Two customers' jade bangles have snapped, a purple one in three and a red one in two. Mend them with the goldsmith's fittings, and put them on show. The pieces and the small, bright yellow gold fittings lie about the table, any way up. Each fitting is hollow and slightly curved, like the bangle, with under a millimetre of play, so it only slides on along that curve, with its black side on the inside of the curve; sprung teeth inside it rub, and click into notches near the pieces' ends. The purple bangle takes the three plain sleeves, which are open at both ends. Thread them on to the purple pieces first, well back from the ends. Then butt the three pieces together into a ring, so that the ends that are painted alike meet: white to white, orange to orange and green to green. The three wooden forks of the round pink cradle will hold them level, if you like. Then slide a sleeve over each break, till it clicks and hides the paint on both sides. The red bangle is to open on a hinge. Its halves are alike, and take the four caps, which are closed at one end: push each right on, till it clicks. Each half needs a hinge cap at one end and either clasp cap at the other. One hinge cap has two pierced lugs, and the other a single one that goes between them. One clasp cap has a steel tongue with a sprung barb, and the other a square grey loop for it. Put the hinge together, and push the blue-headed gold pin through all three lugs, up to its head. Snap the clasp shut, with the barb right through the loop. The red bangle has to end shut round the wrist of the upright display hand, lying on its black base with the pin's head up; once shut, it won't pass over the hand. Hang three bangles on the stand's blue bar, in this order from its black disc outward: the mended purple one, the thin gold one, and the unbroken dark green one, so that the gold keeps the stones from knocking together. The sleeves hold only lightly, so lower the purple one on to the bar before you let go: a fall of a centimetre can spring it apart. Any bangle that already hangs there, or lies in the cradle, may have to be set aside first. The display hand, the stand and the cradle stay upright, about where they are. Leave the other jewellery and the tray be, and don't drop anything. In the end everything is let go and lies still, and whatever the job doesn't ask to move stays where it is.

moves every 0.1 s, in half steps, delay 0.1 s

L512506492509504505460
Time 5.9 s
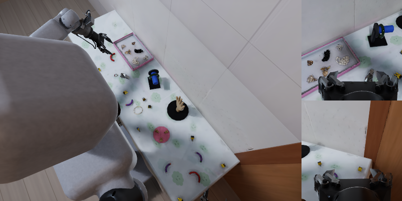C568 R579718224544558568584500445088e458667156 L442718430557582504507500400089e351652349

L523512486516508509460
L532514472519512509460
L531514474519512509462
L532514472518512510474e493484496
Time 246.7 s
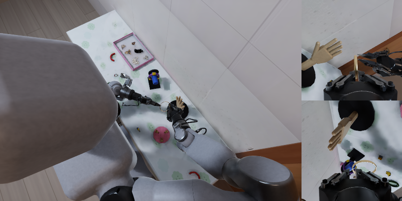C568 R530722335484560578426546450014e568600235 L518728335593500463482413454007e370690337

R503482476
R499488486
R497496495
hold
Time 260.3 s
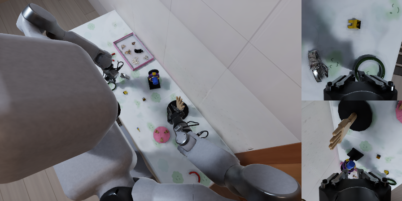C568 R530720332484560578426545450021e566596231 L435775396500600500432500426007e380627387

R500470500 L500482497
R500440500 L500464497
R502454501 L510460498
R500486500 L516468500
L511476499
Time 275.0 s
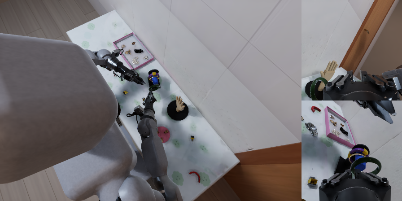C568 R504749370510542590572435522007e518707215 L494711362581504441450451428017e366664365

R510534516495516509494
R514532517495516509494
R511522509496510505494
R506514511497508503494
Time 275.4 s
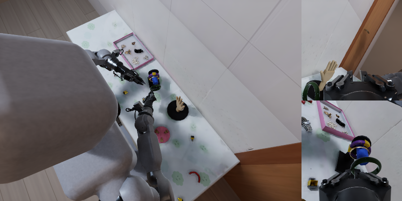C568 R505754374516546587577439518007e511711220 L494711362581504441450451428017e366663365

R508518512496510505494 Le502490510
R507516514498508506494 Le504488511
R508512507499506504494
R505506507e481506507
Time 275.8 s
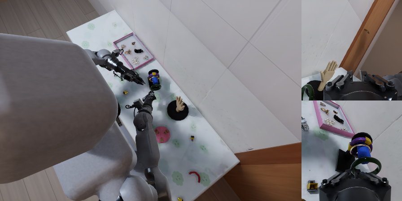C568 R506757376519548585580442515007e508712223 L494711362581504441450451428017e366662366

R499504510
R499504510
R502504510499502502494
R504500511
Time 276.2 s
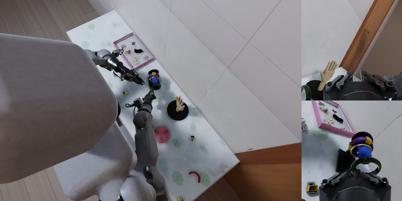C568 R505758378520549585580442514007e506713225 L494711362581504441450451428017e366662367

R504500511
R503502508 Le502490510
R503500505 Le502490510
R503498503
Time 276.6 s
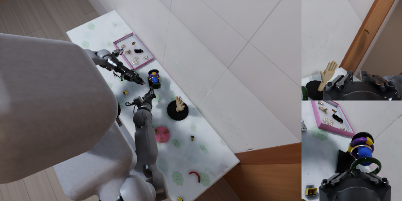C568 R506758379520549585580442514007e505713227 L494711362581504441450451428017e366661367

hold
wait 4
R497500513497500500494
R493502523
R492500530
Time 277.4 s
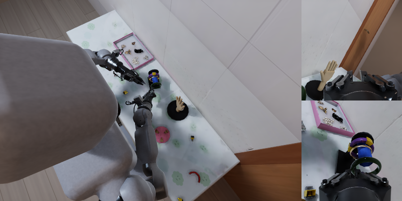C568 R505757382520549585581443514007e505713229 L494711362581504441450451428017e366661368

R492506525
R494504516
R497504513
R497504513
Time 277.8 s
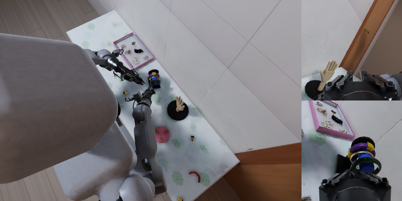C568 R505758386520550584581443514007e504713234 L494711362581504441450451428017e366661368

R495502515
R495502512
R496502507
R497506503
